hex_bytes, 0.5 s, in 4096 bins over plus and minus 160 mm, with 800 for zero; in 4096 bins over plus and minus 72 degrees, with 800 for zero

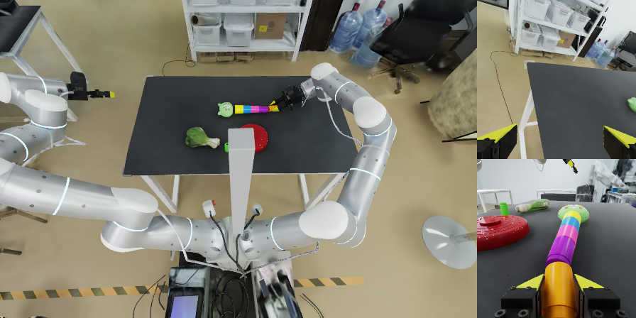R 212 1003 902, -87 42 -24, -27 0 96, 29. L -618 806 793, 48 66 57, 88 -37 -31, 85. Camera 1023, 1 87 49, 100 -1 0

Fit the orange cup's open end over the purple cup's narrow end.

8277C685A802803802FFF800800800800800800000
